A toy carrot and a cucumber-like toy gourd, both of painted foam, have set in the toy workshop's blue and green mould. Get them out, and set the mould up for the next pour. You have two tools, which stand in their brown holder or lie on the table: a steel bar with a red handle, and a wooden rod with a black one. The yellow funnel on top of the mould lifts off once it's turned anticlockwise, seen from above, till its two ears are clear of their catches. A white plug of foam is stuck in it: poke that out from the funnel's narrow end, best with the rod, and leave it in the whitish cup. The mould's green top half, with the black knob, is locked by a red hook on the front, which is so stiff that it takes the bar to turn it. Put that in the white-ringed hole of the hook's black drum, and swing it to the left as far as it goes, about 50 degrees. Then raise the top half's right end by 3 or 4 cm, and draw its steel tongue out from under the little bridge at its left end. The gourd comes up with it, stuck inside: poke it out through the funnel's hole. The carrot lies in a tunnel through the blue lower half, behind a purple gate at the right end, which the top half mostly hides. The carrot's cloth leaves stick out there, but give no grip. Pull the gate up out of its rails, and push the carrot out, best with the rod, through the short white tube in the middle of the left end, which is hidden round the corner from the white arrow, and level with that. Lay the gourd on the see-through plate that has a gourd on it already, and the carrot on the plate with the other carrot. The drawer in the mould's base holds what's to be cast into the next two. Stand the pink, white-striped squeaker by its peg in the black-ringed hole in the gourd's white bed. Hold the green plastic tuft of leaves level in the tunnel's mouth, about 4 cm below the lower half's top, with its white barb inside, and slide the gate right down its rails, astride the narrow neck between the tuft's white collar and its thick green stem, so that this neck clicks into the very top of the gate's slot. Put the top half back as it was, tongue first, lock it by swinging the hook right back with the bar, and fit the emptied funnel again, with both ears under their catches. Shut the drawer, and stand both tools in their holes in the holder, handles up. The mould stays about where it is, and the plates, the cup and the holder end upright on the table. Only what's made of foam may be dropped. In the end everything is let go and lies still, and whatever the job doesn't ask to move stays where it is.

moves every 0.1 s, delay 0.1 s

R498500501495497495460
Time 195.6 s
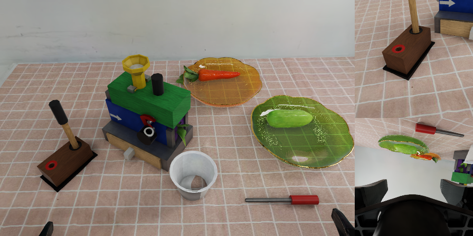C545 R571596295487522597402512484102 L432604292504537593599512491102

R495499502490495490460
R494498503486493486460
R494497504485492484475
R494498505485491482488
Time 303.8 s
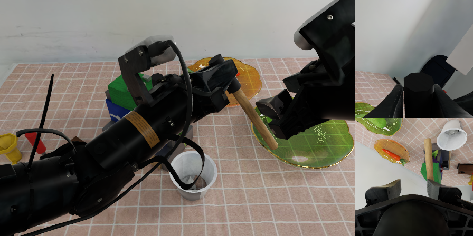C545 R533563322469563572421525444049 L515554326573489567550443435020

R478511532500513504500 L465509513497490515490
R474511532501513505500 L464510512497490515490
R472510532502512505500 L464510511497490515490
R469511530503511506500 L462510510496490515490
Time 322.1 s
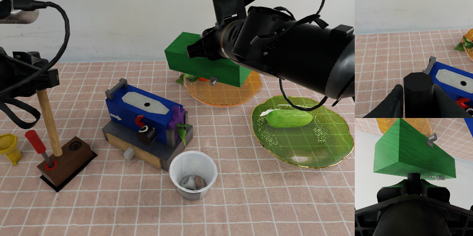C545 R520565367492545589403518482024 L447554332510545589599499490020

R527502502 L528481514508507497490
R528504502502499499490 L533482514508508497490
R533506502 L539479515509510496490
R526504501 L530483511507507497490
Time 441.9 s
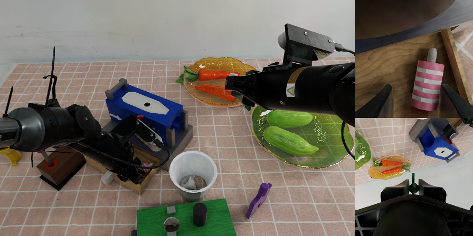C545 R527576340465559573408465484016 L473630334532592522567495426036

L502498505511507494500
L501498504508505496500
L501498501505503498500
hold
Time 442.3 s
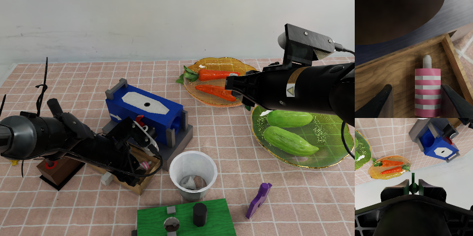C545 R527576340465559573408465484016 L474630336539587529562499421036

L499498499
L499499498
L500499498
L500499498
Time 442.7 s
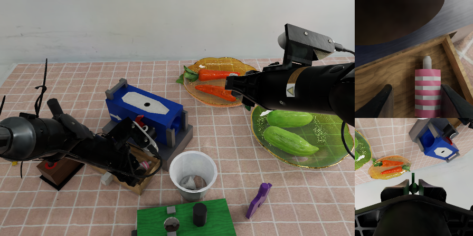C545 R527576340465559573408465484016 L474630336539587530562500421036

L499499498
L499499498
L500499498
L500499498
L499499498
L499499498
L499499498500500500464
L500499498500500500464
L500498499500500500480
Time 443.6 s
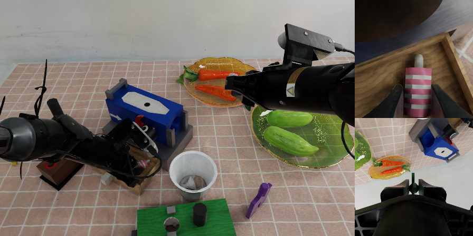C545 R527576340465559573408465484016 L474630336539587530562499421020

L500497500501501500481
L500497499501501500481
L500497500501501500481
L500497500
L500498499
L500497499
L500497500
L500498499
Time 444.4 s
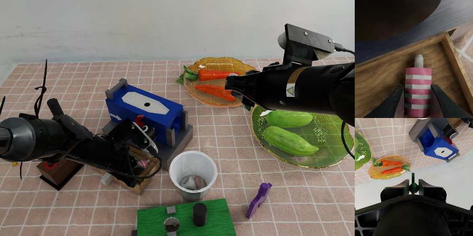C545 R527576340465559573408465484016 L473630336539587530561500421020

L500498499
L500498499
L500497499
L500497499
L500498500
L500498500
L500498500
L500498499
L498487498
L496477496
L494468495
L496465493
L497457492498498498490
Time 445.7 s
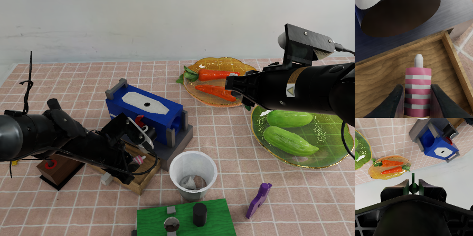C545 R527576340465559573408465484016 L471625335538587531562501421020

L497450491497496496490
L496445489495490493490
L496443487493486491490
L498453490492483490490
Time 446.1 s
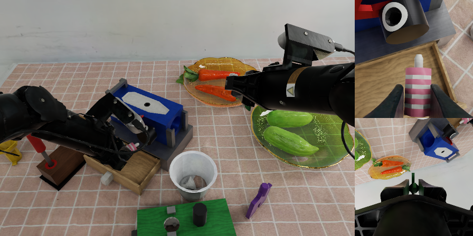C545 R527576340465559573408465484016 L470609333541586532568495426019

L499464493491482490490
L500475498490481490490
L501481502491481489490
L503484504491481489490
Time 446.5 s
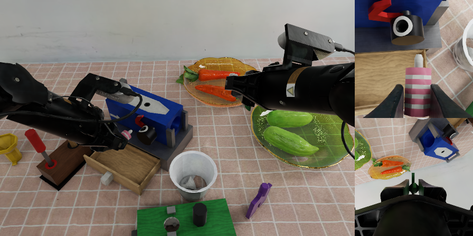C545 R527576340465559573408465484016 L469599331543584531580480444019

L504485506491481488490
L506485507491481487490
L506486507490481487490
L507488507490481487490
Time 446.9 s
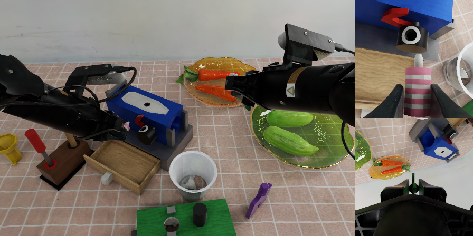C545 R527576340465559573408465484016 L469596333546582533587466465019

L507489508489481487490
L506490508489482486490
L506490508489482486490
L506490508489482486490
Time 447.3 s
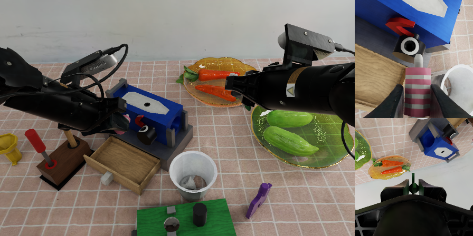C545 R527576340465559573408465484016 L471594335549580535587451489019

L507489508489482487490
L506489508489482486490
L506489508488482486490
L506489508488483486490
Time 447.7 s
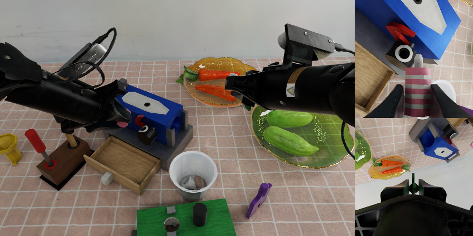C545 R527576340465559573408465484016 L472592337552577537579440514019

L506489508488483486490
L506489508488483486490
L505489508488483486490
L505489508488484486490
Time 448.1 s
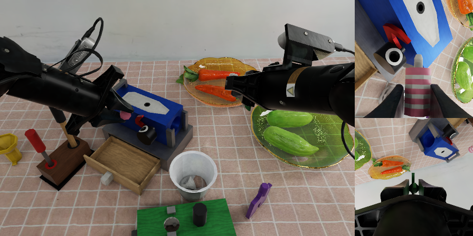C545 R527576340465559573408465484016 L473590340555574538564433537019

L506490508488484486490
L506490509488484485490
L506491509488484485490
L506491510488484485490
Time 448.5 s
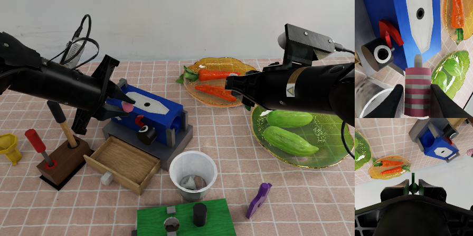C545 R527576340465559573408465484016 L474588342558571540545431557019

L507492510488485485490
L507493512488485485490
L507493513488485485490
L507494514488485484490
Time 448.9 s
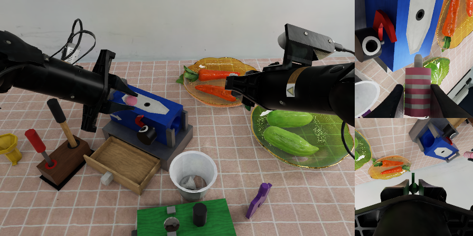C545 R527576340465559573408465484016 L476587345562567541523435573019

L506495514488485484490
L506496515488484484490
L506496516488484485490
L505496517488485485490
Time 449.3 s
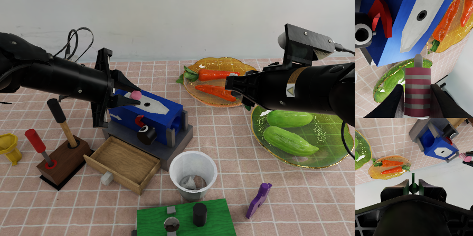C545 R527576340465559573408465484016 L478588348565563542499446584019

L505496517488485485490
L505496516488485484490
L505497516488485484490
L504497516488485484490
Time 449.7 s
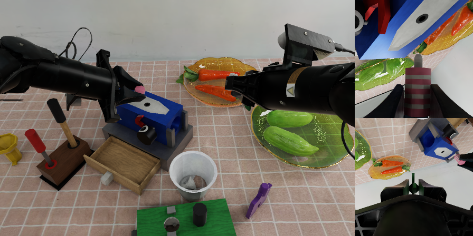C545 R527576340465559573408465484016 L480589353568559544476461589019

L504497517487486485490
L503497517487486484490
L503497516487486484490
L503498516487486484490
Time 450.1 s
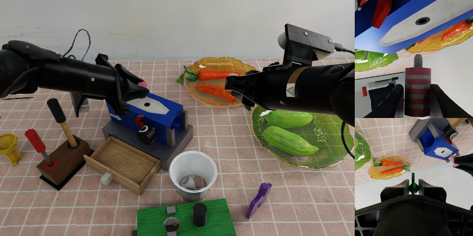C545 R527576340465559573408465484016 L481590357569555546457480588019

L503497516487486484490
L502501513491489487490
L502503510495492490490
L501505507498495493490
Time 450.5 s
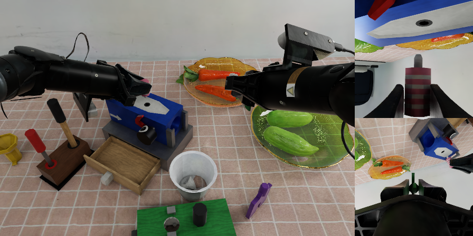C545 R527576340465559573408465484016 L481591361570551550443499582019

L501504504498497496490
L501505502
L501505500501500498490
L501507500
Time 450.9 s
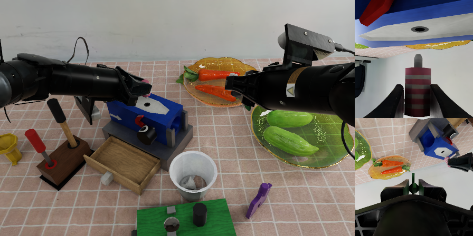C545 R527576340465559573408465484016 L481593363570549552440502580019

L501508500
L501504501
hold
hold
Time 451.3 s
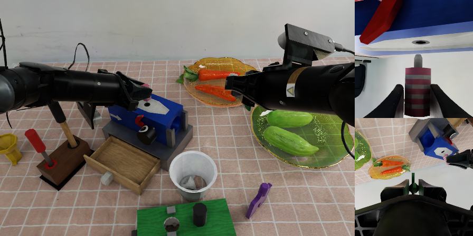C545 R527576340465559573408465484016 L481595362571548552440502580019

hold
hold
hold
hold
L500499500
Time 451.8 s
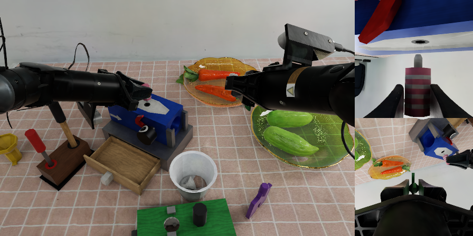C545 R527576340465559573408465484016 L481595363571548552440502580019

L499499500
L499499501
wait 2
L501498500
L501498499
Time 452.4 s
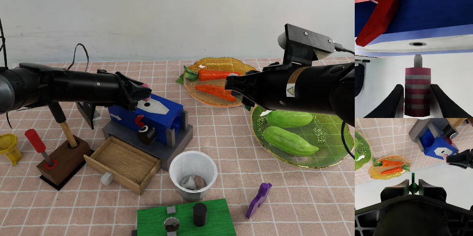C545 R527576340465559573408465484016 L481596363570548552439503579019

L501498499
L501498499
L501498499
L501498499
L501498499
L501498500
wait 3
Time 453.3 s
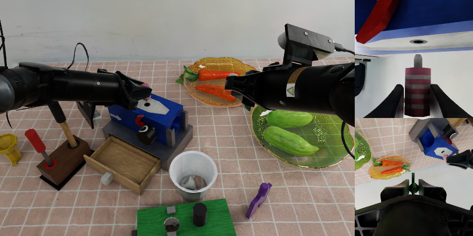C545 R527576340465559573408465484016 L481595363571548552440503580019

hold
L500503500
L500505500
L500508500499500500490
L499510500497499500490
L499511500497499500490
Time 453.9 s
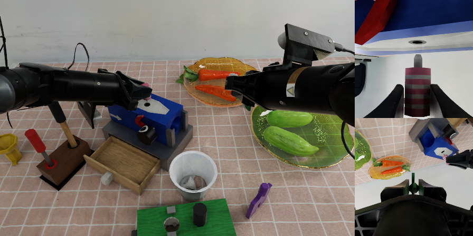C545 R527576340465559573408465484016 L481596363571548552440502580019

L499512500496499500490
L499512500496500500490
L499512500496499500490
L500511500497500501490
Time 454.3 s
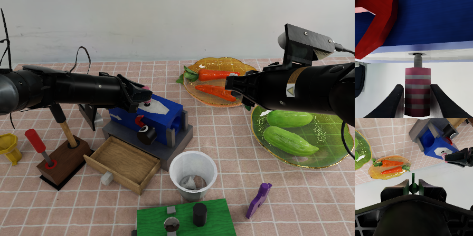C545 R527576340465559573408465484016 L481598363571548551440504580019

L500514500497500501490
L500513500497500501490
L499513499497500501490
L499513499497499501490
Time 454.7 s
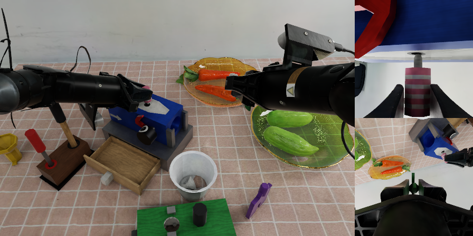C545 R527576340465559573408465484016 L481598364571548551440505580019

L499513499497499501490
L499513499497499501490
L499513499497499501490
L499513499497499501490
L499513499497499501490
L499513499497499501490
L499513499497500502490
L499512498497500502490
L498511498497500502490
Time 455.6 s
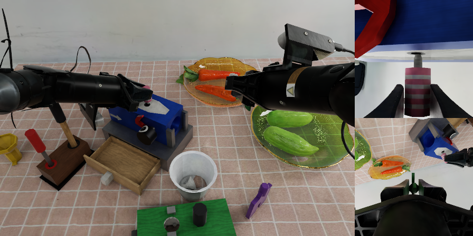C545 R527576340465559573408465484016 L481598364572548551440505580019

L498511499498500502490
L498511499
L499511498
L499512498498500502490
L499512498498500502490
L498512498498500502490
L498511498498500502490
L499511498498500502490
L499508498
L498505497500500502490
L498501497501500502490
L498498496502501503490
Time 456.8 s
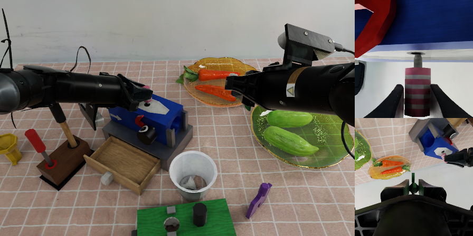C545 R527576340465559573408465484016 L481598364572548551440506579019

L498495496503500502490
L498492496503500502490
L499493497503500502490
L499493498503500502490
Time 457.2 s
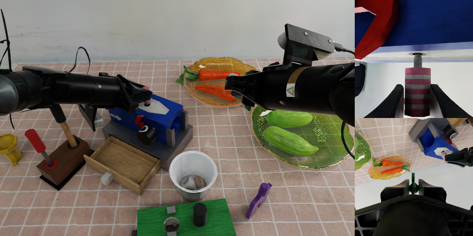C545 R527576340465559573408465484016 L481598363571548551440505580019

L500491499503500501490
L500489499503501501490
L500489499503501501490
L500489499503501501490
L501488499504501501490
L501488499503501501490
L501488499503501501490
L500488500503500500490
L500488500504500500490
L500488499503501501490
L501488499503501501490
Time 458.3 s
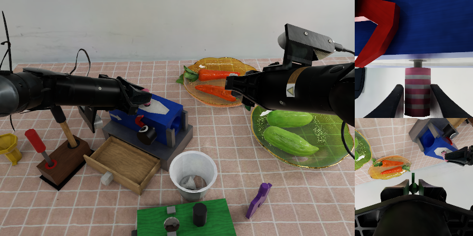C545 R527576340465559573408465484016 L481599363571549551440504580019

L501489500
L500490500
L500490500
L500491500502500500490
L500492500
L500493500
L500493500
L500493500
L500493500
L500493500
L500493500
L500493500
L500494500
L500494500
L500494500
L500494500
L500494500
L500494500
L500496500
hold
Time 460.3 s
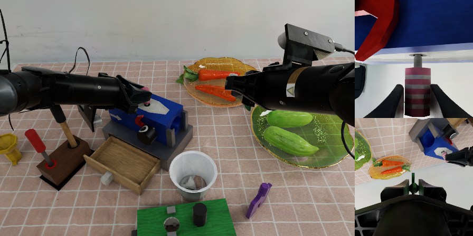C545 R527576340465559573408465484016 L481598363571549551440503580019

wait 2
L500499500
L500498500
L500497500
L501497500
L500497500501500500490
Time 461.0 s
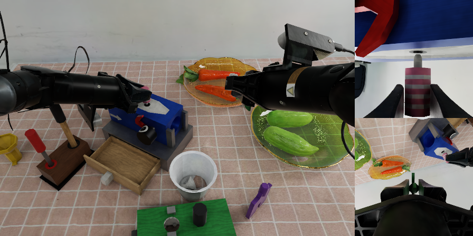C545 R527576340465559573408465484016 L481597363571548552440503580019

L500497500
L500497500
hold
hold
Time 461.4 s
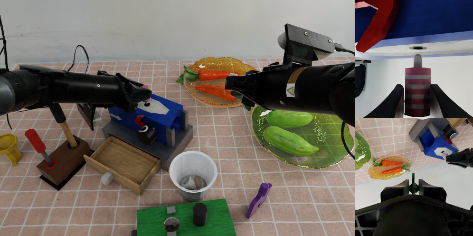C545 R527576340465559573408465484016 L481596363571548552440502580019

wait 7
L500503501
L500505501499500500490
L500508501
L500510501497500500490
L500512502497500500490
L500514502496500500490
L500514502497500500490
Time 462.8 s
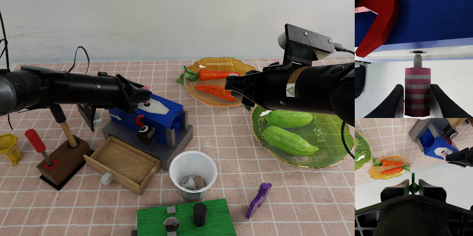C545 R527576340465559573408465484016 L481598363571549551440503580019

L500513502497500500490
L500510501
L500509501
L500507501
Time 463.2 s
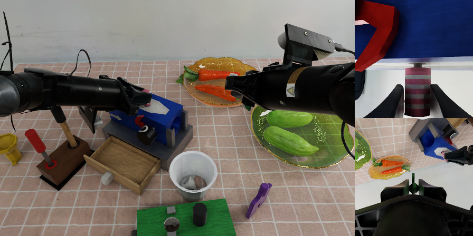C545 R527576340465559573408465484016 L481600363571550551440504580019

L500507501
L500506501
L500506501
L500506501
L500506501
L500506501
L500505501
L500503501
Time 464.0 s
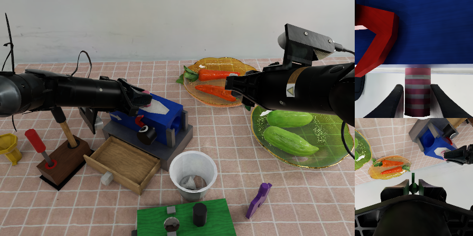C545 R527576340465559573408465484016 L481600363571550550440505580019

L500503500
L500503500
L500503500
L500503500
L500503500
L500503500
L500502500
L500502500
L500502500
L500502500499500500521
L500502500499500500521
L500502500499500500516
L500497500
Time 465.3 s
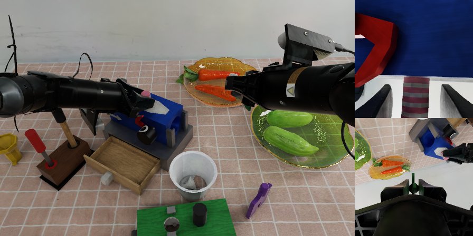C545 R527576340465559573408465484016 L481602363571551549440506580038

L500494499
L500494499
L500494500
L500479497
L500465495
L500456491504503503466
